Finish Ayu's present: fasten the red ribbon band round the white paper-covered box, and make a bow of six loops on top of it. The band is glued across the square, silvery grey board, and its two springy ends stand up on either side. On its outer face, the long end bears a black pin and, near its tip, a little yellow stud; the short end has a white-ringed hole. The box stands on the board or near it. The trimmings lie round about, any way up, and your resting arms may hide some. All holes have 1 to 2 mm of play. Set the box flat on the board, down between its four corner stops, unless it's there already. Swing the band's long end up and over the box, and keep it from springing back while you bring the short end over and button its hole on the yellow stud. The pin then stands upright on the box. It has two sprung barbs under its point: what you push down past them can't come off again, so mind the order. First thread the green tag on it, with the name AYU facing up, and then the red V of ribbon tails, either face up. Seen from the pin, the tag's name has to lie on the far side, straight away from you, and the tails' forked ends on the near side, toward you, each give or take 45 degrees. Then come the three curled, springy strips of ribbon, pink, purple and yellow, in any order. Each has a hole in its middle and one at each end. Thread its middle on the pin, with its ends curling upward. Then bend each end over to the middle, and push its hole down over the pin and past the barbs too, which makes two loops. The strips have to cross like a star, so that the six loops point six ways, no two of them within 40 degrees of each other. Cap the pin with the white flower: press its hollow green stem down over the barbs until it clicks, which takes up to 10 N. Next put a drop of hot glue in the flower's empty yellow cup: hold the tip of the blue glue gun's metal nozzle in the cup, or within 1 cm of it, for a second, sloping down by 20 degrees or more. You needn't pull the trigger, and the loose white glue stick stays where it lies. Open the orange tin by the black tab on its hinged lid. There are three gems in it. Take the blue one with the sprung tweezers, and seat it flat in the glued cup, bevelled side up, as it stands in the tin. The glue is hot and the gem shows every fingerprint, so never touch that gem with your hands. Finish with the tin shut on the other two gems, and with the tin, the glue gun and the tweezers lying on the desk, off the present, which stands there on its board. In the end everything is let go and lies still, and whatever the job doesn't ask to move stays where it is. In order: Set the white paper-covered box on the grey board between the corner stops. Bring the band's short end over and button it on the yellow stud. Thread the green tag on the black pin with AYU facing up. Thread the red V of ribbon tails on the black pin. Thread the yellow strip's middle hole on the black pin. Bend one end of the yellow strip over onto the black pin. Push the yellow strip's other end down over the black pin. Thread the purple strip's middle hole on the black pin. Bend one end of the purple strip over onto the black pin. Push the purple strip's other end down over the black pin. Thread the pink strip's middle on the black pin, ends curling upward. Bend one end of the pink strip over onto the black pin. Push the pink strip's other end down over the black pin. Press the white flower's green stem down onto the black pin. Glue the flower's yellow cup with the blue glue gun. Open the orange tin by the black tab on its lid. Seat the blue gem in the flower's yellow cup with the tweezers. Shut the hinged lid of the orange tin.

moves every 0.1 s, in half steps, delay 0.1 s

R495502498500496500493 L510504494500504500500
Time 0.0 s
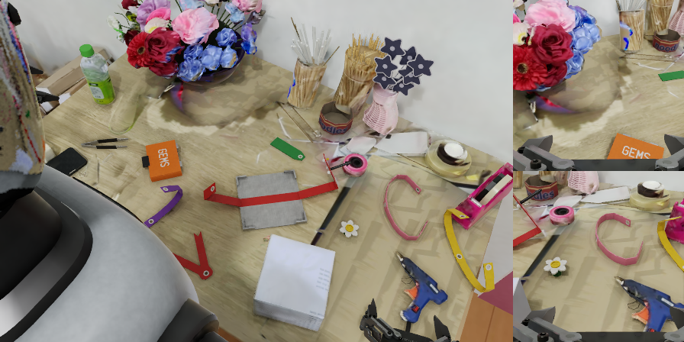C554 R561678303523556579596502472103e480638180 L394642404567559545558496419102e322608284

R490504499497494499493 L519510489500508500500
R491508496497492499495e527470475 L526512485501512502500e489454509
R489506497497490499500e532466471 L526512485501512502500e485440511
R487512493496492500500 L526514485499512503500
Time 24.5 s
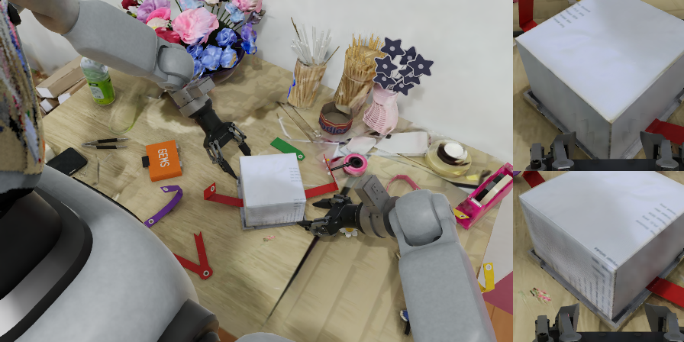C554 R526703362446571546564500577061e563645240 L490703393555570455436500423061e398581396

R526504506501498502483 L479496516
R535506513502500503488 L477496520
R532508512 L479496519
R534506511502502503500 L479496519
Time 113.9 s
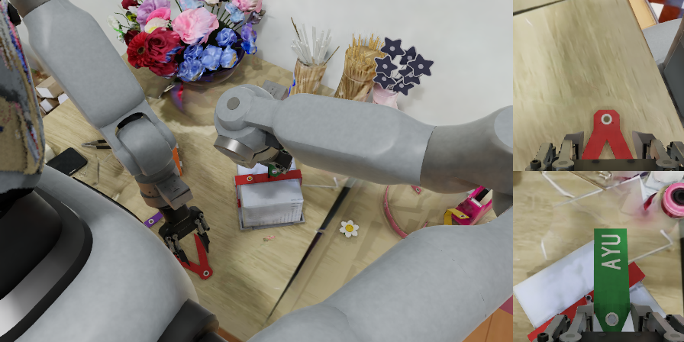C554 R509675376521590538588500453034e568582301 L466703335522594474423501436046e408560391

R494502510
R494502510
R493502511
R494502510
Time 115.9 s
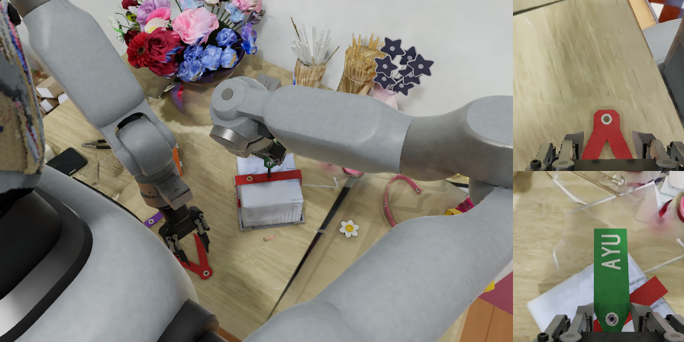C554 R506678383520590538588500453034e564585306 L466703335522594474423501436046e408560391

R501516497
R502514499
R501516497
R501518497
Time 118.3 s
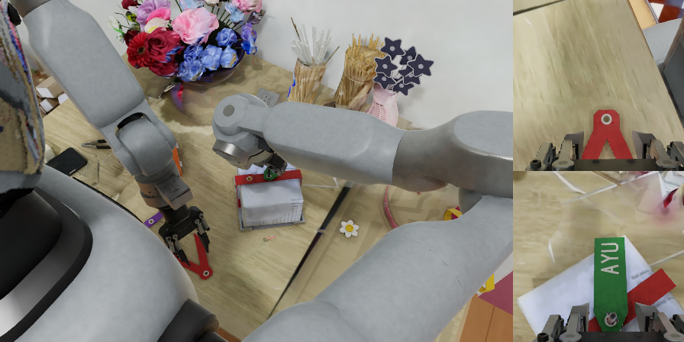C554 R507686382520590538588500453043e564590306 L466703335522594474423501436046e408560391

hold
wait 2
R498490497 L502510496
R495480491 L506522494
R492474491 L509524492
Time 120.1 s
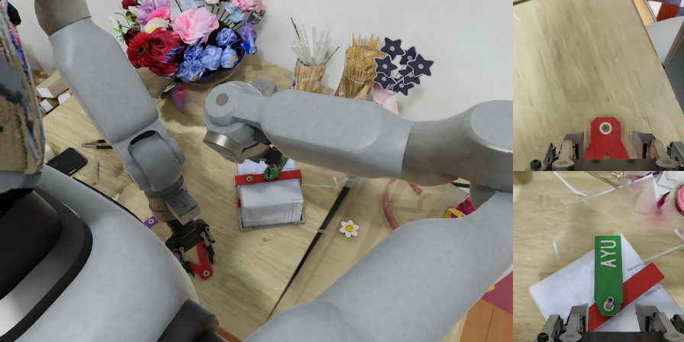C554 R504676378520591537588500453043e565585305 L468712332521594473422499437046e415568393

R498488497 L502504499
R498486497 L503504498
R498486497 L503504498
R499490498
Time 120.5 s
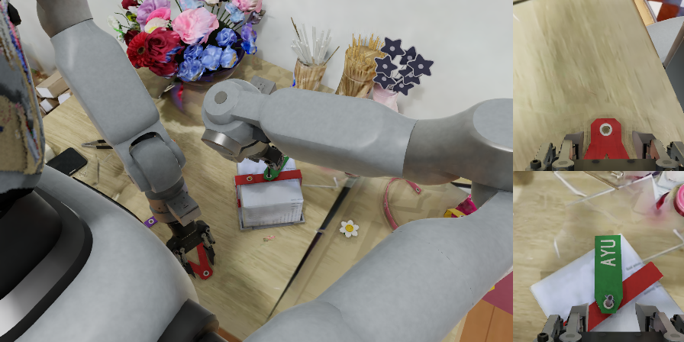C554 R504674377520591537588500453043e565584305 L468713332521594473422499437046e416569393

R499494498e500486500 L504502500
R499496498e500486500 L503506498
L503506498
L503506498
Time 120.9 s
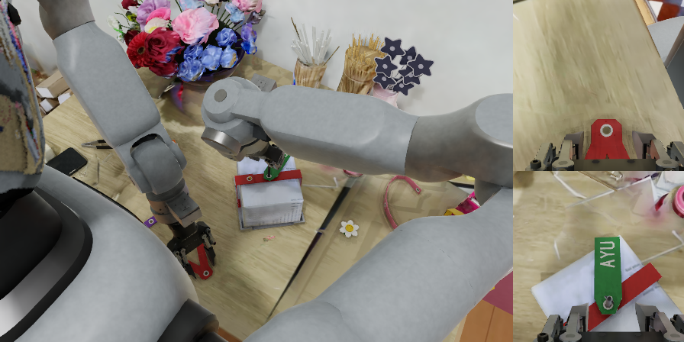C554 R504674377520590538588500452043e565582305 L468714331521594473422499437046e416570393

L506506499
L504502500
R500500500 L500500500
hold
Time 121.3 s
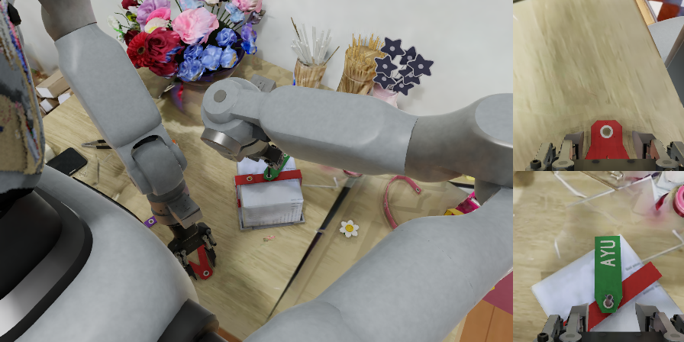C554 R504674377520590538588500453043e565582305 L468714331521594473422499437046e417570393

hold
hold
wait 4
L500500500500500500476
L500500500500500500476
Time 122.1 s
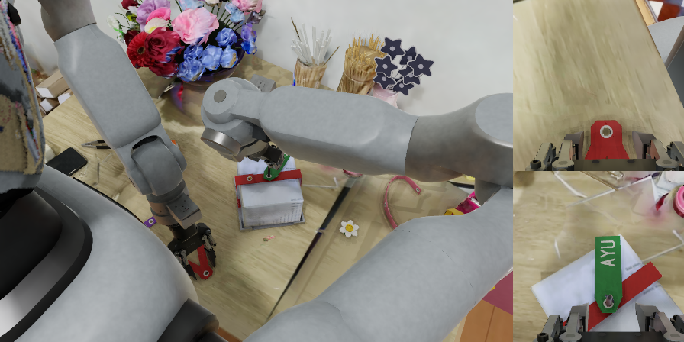C554 R504674377520590538588500453043e565582305 L468714331522594473422500437040e417571393

L500500500500500500483
L500500500500500500493
L500500500500500500493
L500500500500500500494
L500500500500500500504
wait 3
R511496496501496502500 L501490502
R521494493501492502500 L501480502500500500490
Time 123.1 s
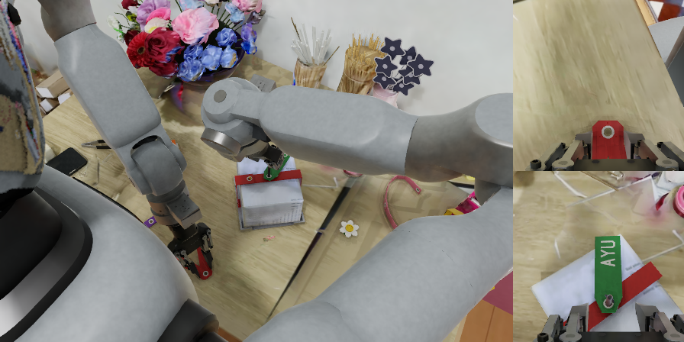C554 R504674377519591538589501454043e566582303 L468714331522594473422500437029e416570393

R531492489501492502500 L504476502
R529492490501492502500 L503476501500500500504
R529492490501492502500 L504476502
R528492489501492502500 L504476502
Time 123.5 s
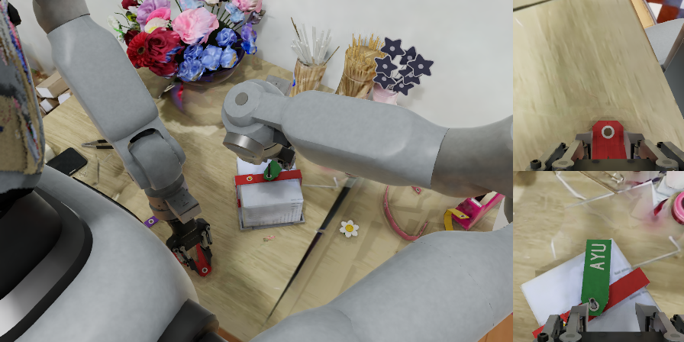C554 R510672375515591540592502460043e571581296 L468709332521594473422499437029e414566392

R521494493501494502500 L503482501
R521494493501494502500 L506486503500494500500
R523494492501492502500 L508484507500490500500
R529494490501492502500 L511482512500488500500
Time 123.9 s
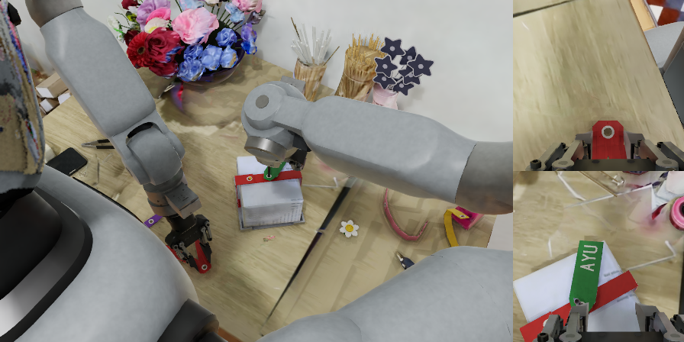C554 R513671374512590541594503465043e574580290 L468707332522594473424499435029e412564392

R529494490499492503500e524514452 L510482510500488500500
R531494489499492503500e523518450 L511482512502488499500
R527492491502492503500 L512482509502488499500
R517494493502494503500 L508488507500492500500
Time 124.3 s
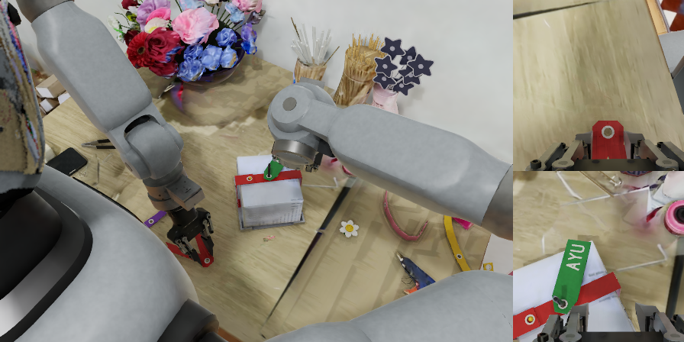C554 R520670372507591542596505472043e579581280 L470703335524594476431499427029e409562392

R517496493501496502500 L508488507500492500500e503482494
R523496492500496500500 L510486510500488500500e503478494
R529498490500496500500 L510484513502488499500
R531500489500494500500 L510484513502488499500
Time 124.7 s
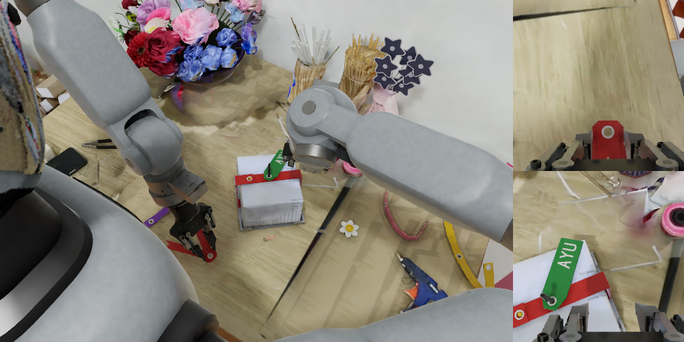C554 R523669371505591542597506475043e580581275 L472701336526594477436499423029e408560391

R530500488497494499500 L511484512500488500500
R530498488497496499500 L513482511500488500500
R520498495 L509490508502492499500e507480492
R522502494500500500500 L508490507501492497500e511478491
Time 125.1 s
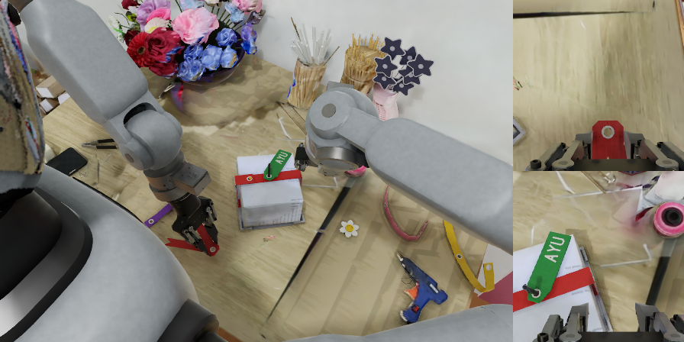C554 R528669368504591541598505479043e582581269 L474698338528594480443499418029e406558391

R525506491497498499500 L506488510500490500500
R533506488496498498500e500480484 L508484514500488500500
R532504491e499474487 L511484515502488499500
R535504489498498497500 L511484512502488499500
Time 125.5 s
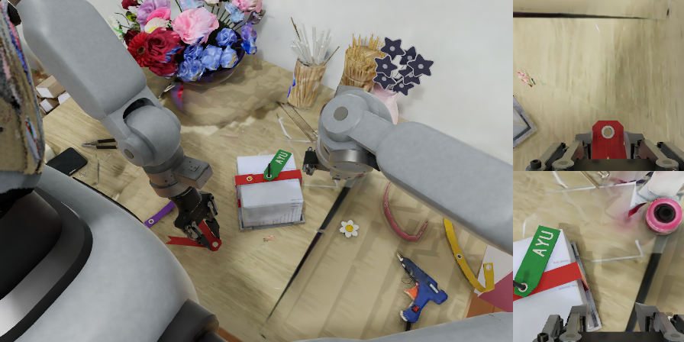C554 R533670366503592540598504482043e582579265 L475695341529594483451499413029e406555389

R534506487495498496500 L512482509500488500500e504478491
R522504494 L508488507500492500500e512476489
R520504495 L508490509502492499500
R526506490497498499500e497472490 L507488512500490500500
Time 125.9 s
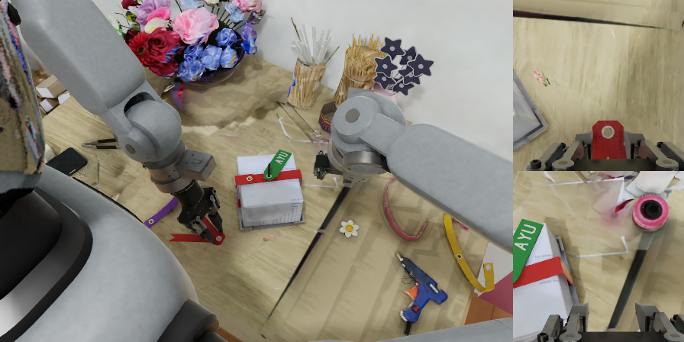C554 R537671365504592538599502483043e582577263 L477693342531594485457499410029e406552388

R532508487e495464491 L511484512500488500500
R536504491497500495500 L512484514500488500500
R533506488495498496500 L513484515502488499500e506480490
R531506489 L513486515502486499500e509478488
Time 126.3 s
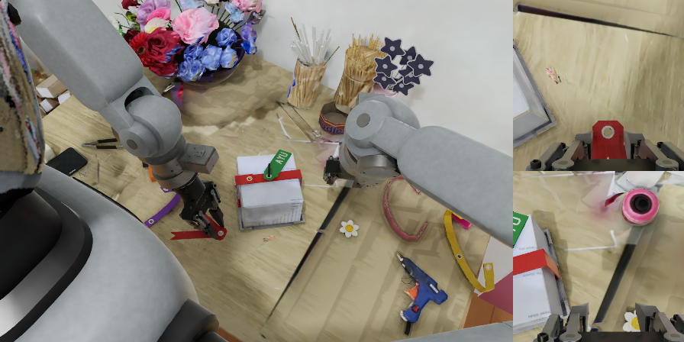C554 R543673362505594535599500485043e582572261 L479690344532594487466499406029e405550387

R524504493e495474496 L508490509502492499500
R521504493497500499500e492464502 L505492509500492500500
R529504490495498496500 L508490509500490500500
R534506490495498496500 L511488512502488499500
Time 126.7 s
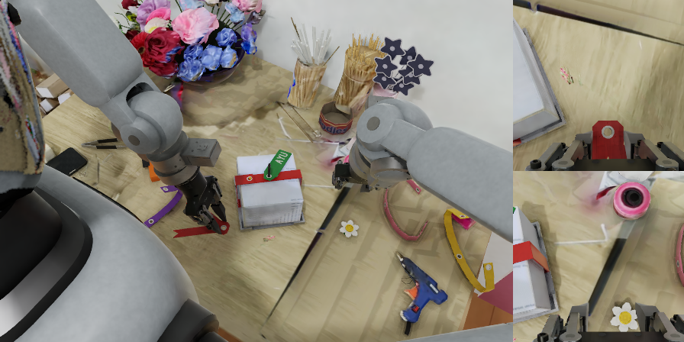C554 R546674360505594534599500486043e581569260 L479689346533594489472499404029e405548386

R531506489 L511488512502488499500
R531506489499498498500e492466498 L510488510500488500500e507484492
R530506488496498498500e488456502 L510488510500488500500e508482491
R528502493 L509492511502492499500
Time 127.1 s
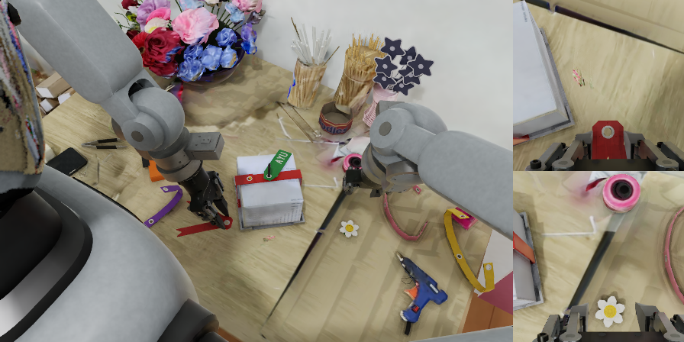C554 R552676357506595531599498488043e581566258 L481686348533594493482499402029e405547385

R525502495498500497500 L509494511502492499500
R525506491496498498500e490472503 L510490513500488500500
R529506490e487464505 L512488514500488500500
R535504492498498497500 L513488515502488499500
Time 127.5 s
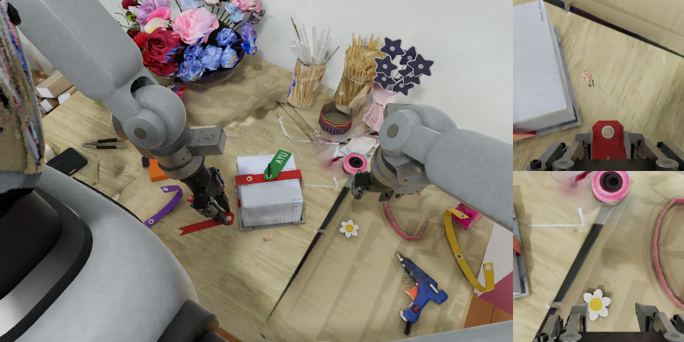C554 R556677356506596529599497490043e579561259 L483685350533594495489499401029e405545385

R533506488498498497500 L512488514502488499500
R530506488496498498500e489474504 L514488513502488499500
R521504493e483462514 L512490509502492499500e508488493
R528502496 L512492509500492500500
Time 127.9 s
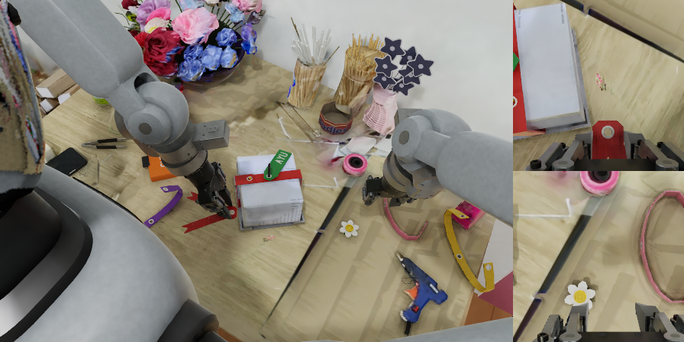C554 R561678353507596527600495492043e577557259 L484683352534594499497500400029e405545384

R530504492498498497500 L510492513500488500500
R531506489e488474511 L513490515502488499500
R529506490496498498500e482466517 L514488513501488497500
R535504489495498496500 L515488514501488497500
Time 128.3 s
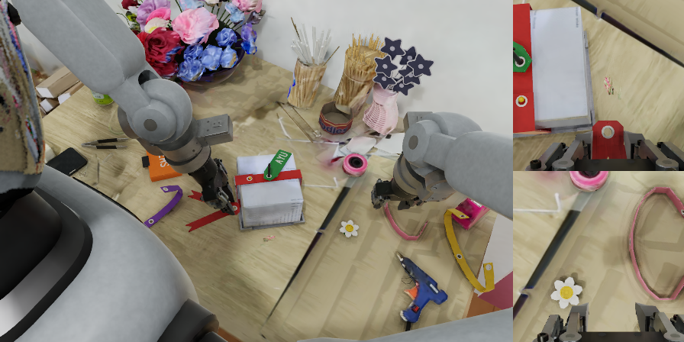C554 R566679351507596525600494494043e575552261 L486682354534594501506499400029e406543383

R534504490496498498500 L513488515502488499500
R524504493e482472517 L511490512502492499500
R522504494e480466521 L512490509502492499500
R530502492499498498500 L512490514500488500500
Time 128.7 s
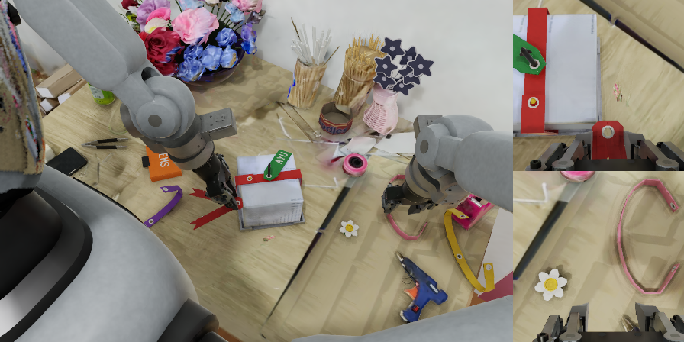C554 R570680350508597524600493495043e573549263 L487680356533594504513500401029e406543383

R534506490500496500500 L515490514500488500500
R532506491e487480510 L516490516502488499500
R531506489e481472520 L515490514501488497500
R536504491499498498500 L515490514501488497500
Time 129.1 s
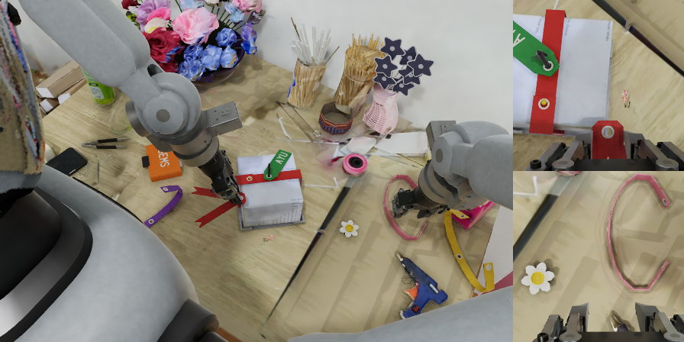C554 R576682348506597524600494497043e571546265 L489679358533594507522499402029e407542383

R527502494 L511492512502492499500
R523504496502498499500e483482519 L512492509502492499500
R524506493501496502500e480478525 L511492512500488500500
R534504487 L514492513500488500500
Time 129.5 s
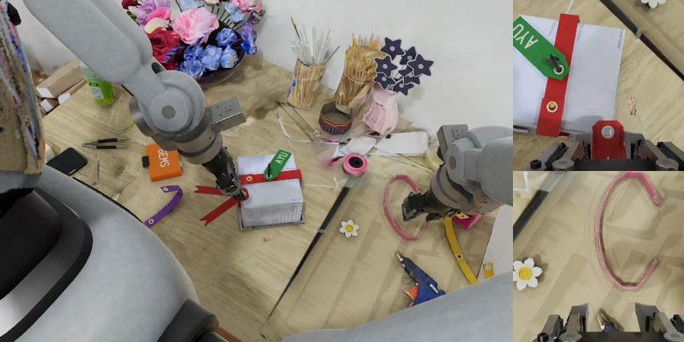C554 R579682346505597524600495500043e569543267 L490678360532594509528500404029e408542382

R536504491500498500500 L515492514502488499500
R531504494 L514492513502488499500
R533506493500498500500e491494517 L511492512502488499500
R522506494e486488524 L509494508501492497500e495512507
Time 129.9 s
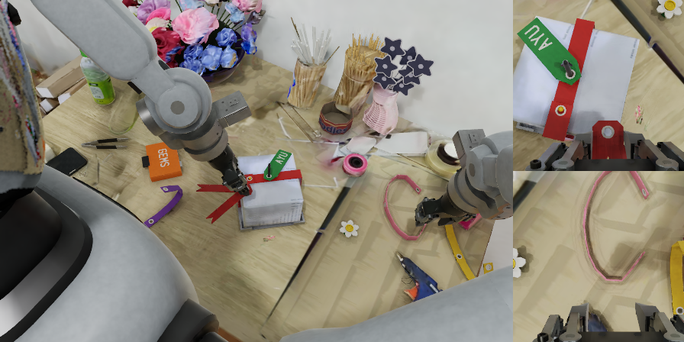C554 R586684344503597524600496502043e568542268 L492677363531594513538500408029e409542382

R526504492500498500494 L511496507499492498500e494516510
R527504494501498502494 L510496510500488500500
R535506492502498499495 L514494513500488500500
R532508491500498500500 L513496511500488500500
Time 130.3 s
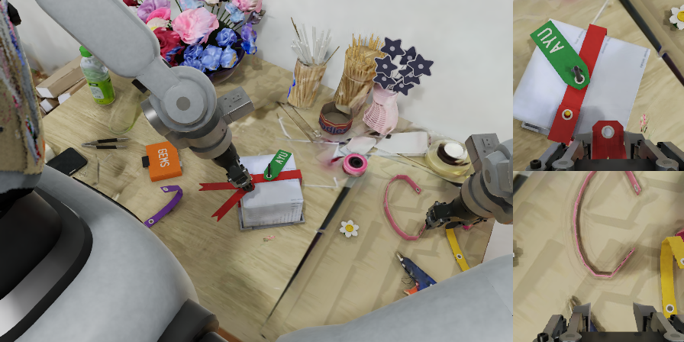C554 R591684343503597524600496504038e568542270 L494676364530594515545500411029e409544384

R529508490501498502500e503508505 L512496514502486499500e498522513
R532508491501498502500 L513494511502488499500e495528516
R524506493 L510496506499492498500
R523504496500498500500 L511496507499492498500
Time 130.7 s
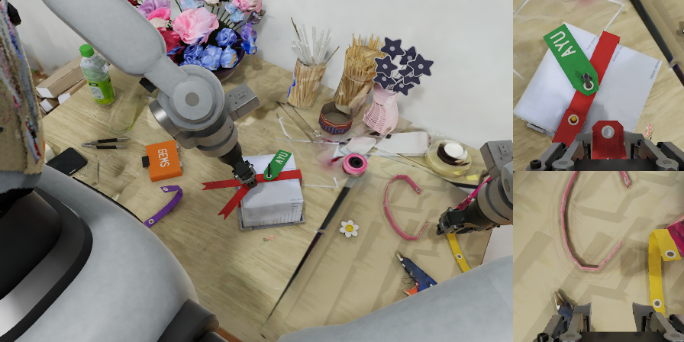C554 R596686341501597524600497505038e569544271 L495676366529594518552500414029e410547385

R525506495 L510496510500488500500
R532508491500498500500 L514496513500488500500e497530515
R531508489501496502500e514518485 L514496513500488500500e493538520
R530506492e515520482 L512496509499488498500
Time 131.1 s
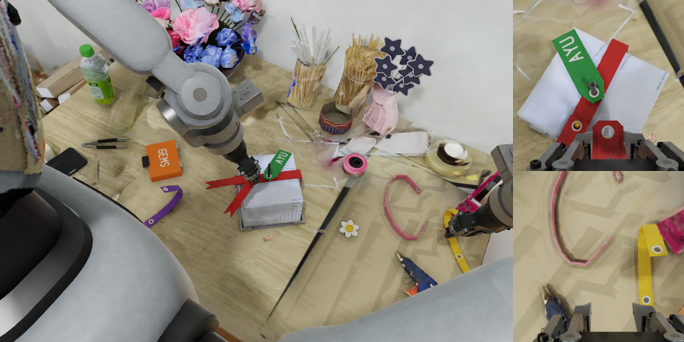C554 R601687339500597523600498509038e570546270 L496675369527594520559501419029e410550387

R526504497 L514494508501490497500
R520502498502498499500 L509496508500490500500e496530514
R520504498500496500495 L508498507500492500500e492540518
R518506495501498502495 L510498506499492498500
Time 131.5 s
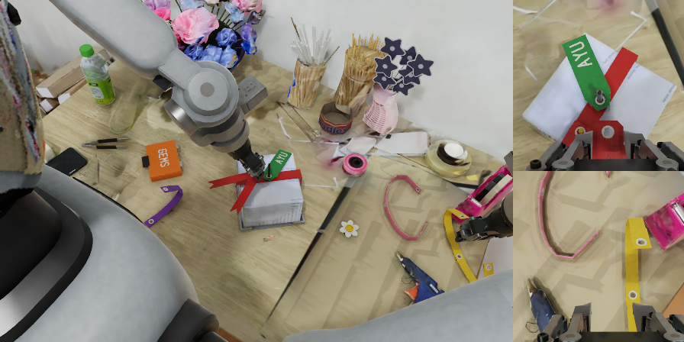C554 R604687338499597524600498510037e572548268 L498675370526594522564501423029e409554389

R520504495e510514490 L510496506499492498500
R518504495 L508496507500494500500e495532512
R513502499501498502500 L507498505500494500500e491542517
R510502501 L506498503499494498500
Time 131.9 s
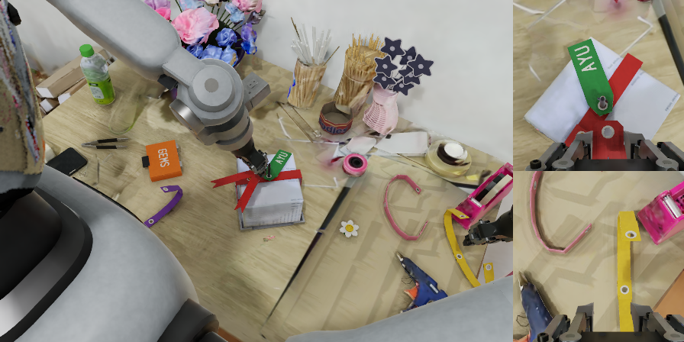C554 R608688336498597524599500511034e573550268 L499675372524594523568501427029e408560391

R512502500 L507496505
R509502500 L505498504500496500500e494530510
R511502499 L505498504500494500500e493540513
R511504499e507512489 L507498501
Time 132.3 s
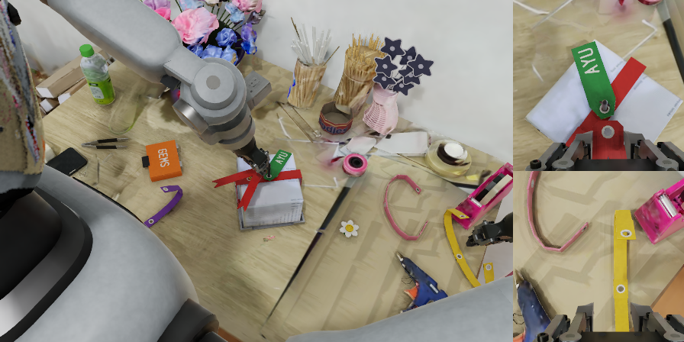C554 R609688336498597524599500511034e574551268 L499674372524594524570501428029e407565393

R510504497500498500500e509514488 L509496504499496498500
R507502501 L506498506e495530507
R510500501 L505498504500496500500e494540510
R510502501 L505500502500494500500
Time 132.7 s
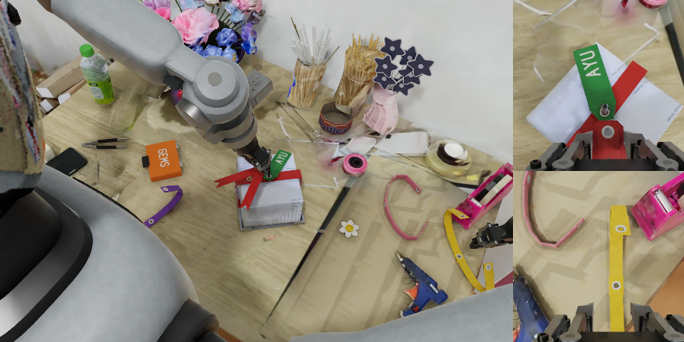C554 R611689335497597523599500512034e575553266 L500674373524594525572500430029e407569394

R510502501 L508498502
R509502500501498502500 L506498503500496500500
R509502500 L505498504e496526505
R507502501 L504498502e496526505
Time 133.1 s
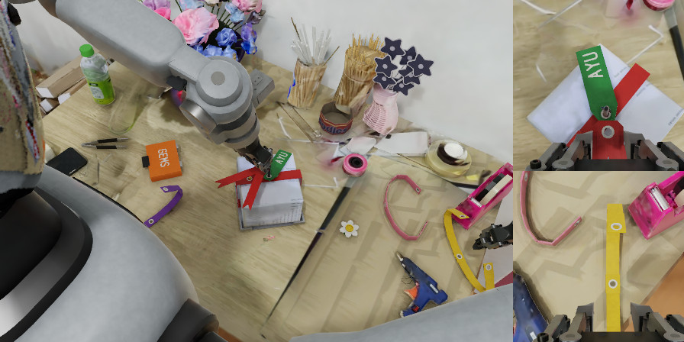C554 R612689335497597523599500513034e575553267 L501674374523594526574501432029e407572394

hold
L503496501
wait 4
L504500502
L506502506
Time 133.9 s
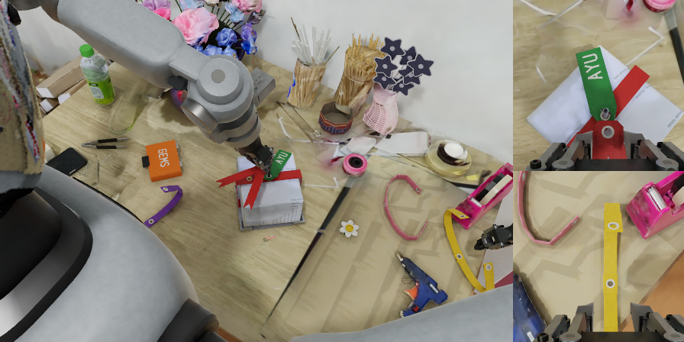C554 R613690335496597524599500513034e575554267 L501674374523594526574501433029e406575395

L506502506
L507502505e499518503
L505502502e498520504
L504502502
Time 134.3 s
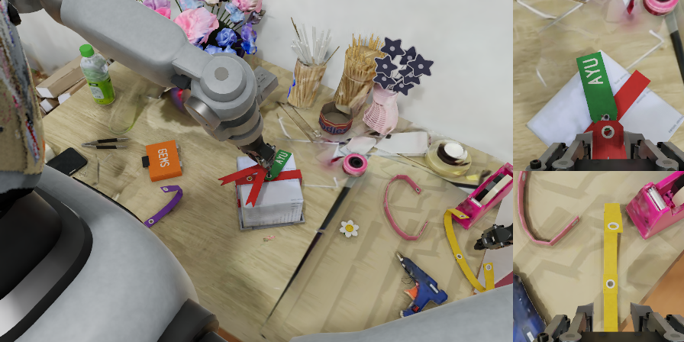C554 R613690335496597524599500513034e575554267 L502674375523594526574501433029e407577395

L504502507
L507502508
L507502508
L505502504
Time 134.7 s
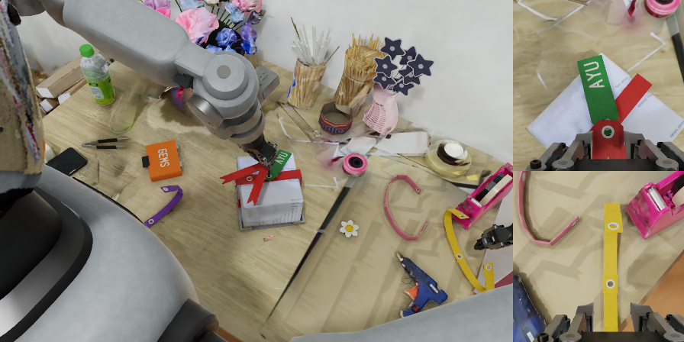C554 R613690335496597524599500513034e575554267 L503674377523594526574501433029e407578395

L505502504
L506504503
L507504505
L506504506
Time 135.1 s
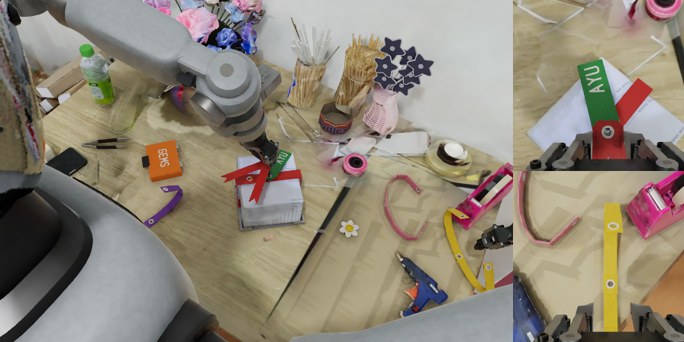C554 R613690335496597524599500513034e575554267 L504674378523594526574500433029e407578395

L504502502e498512501
Le498510501
hold
L500504500
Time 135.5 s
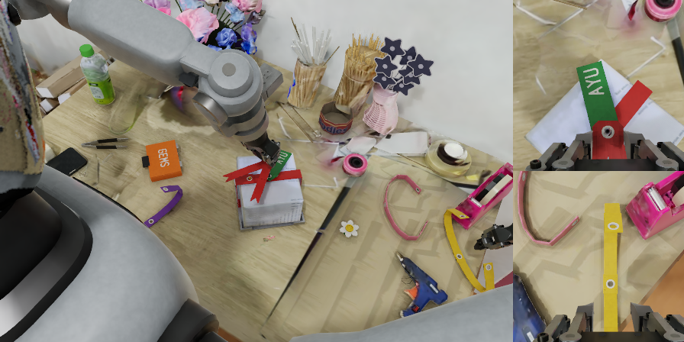C554 R613690335496597524599500513034e575554267 L504675378523594526574501433029e407579396

L500508500
L500508500
L500508500
L500510500
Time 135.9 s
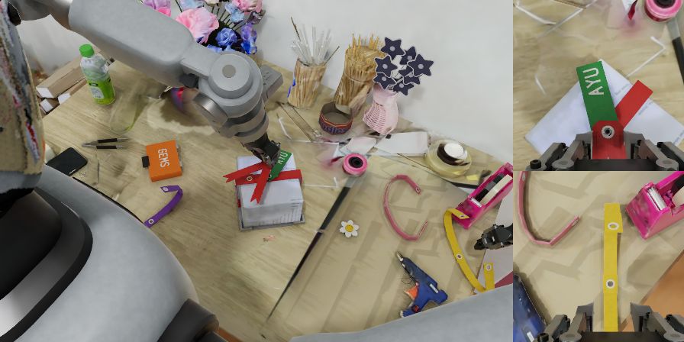C554 R613690335496597524599500513034e575554267 L505675378523594526574500433029e407580396

L499508498
L499508498
L499510498
L499512498
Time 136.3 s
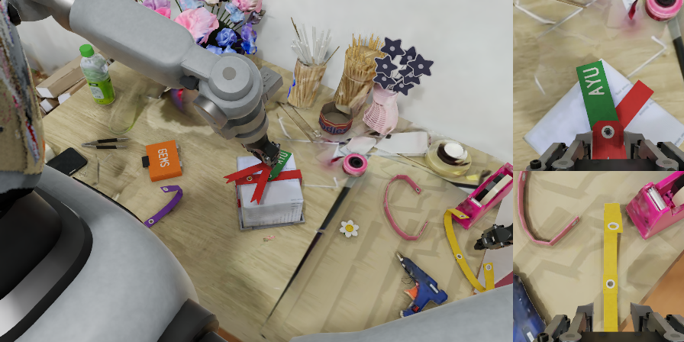C554 R613690335496597524599500513034e575554267 L504677378523594526574500433029e407580396

L499512498
L500510500
L500512500
L499512498
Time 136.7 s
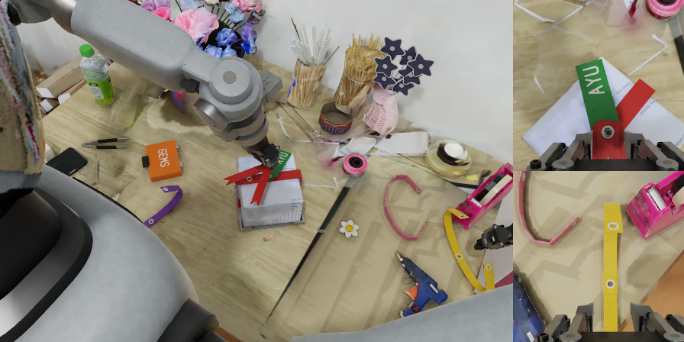C554 R613690335496597524599500513034e575554267 L505678378523594526574500433029e408581396

L499512498
L499512498
L499514498
L499512498
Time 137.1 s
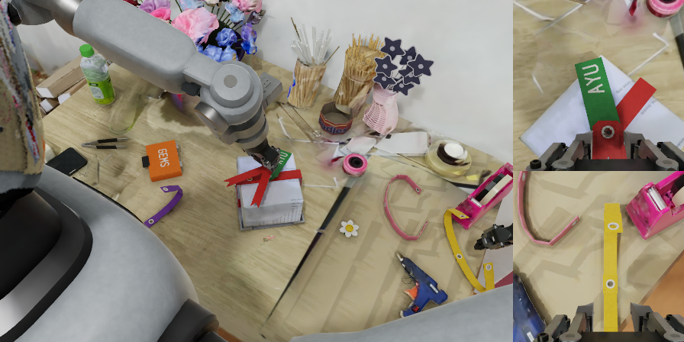C554 R613690335496597524599500513034e575554267 L505680378523594526574500433029e408582396

L499512498
L502510499
L499512498
L500510500
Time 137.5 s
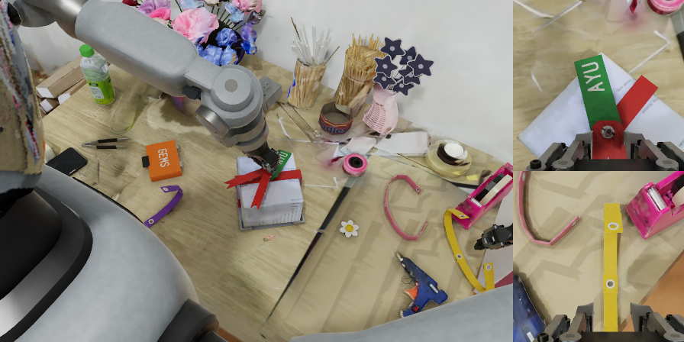C554 R613690335496597524599500513034e575554267 L505682378523594526574500433029e408583396

L499512498e504494500
L500512500e506494499
L500510500
L501508502
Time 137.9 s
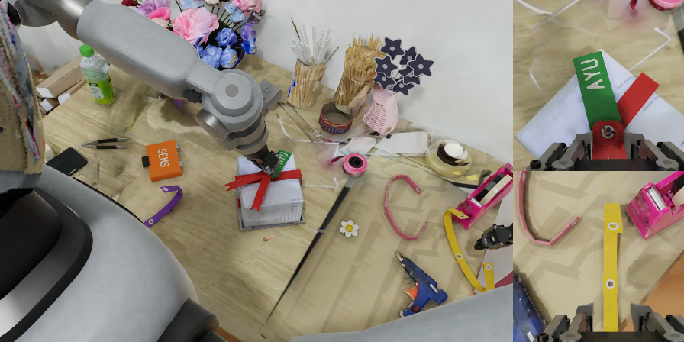C554 R613690335496597524599500513034e575554267 L505684378523594526574500433029e409582396

L502506499
L499504498
hold
hold
L499502498500498500514
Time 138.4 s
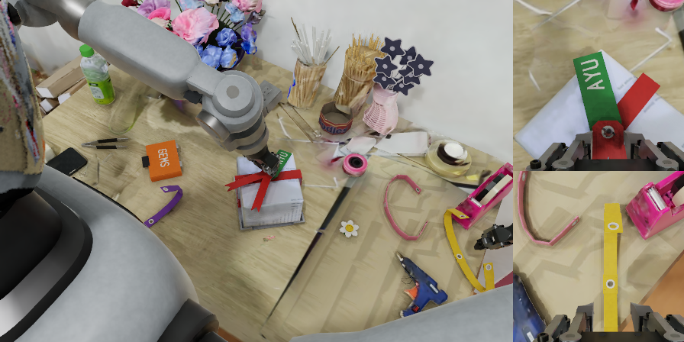C554 R613690335496597524599500513034e575554267 L505684378523594526574500433029e409583396

L499502498500498500512
L499502498500500500508
hold
hold
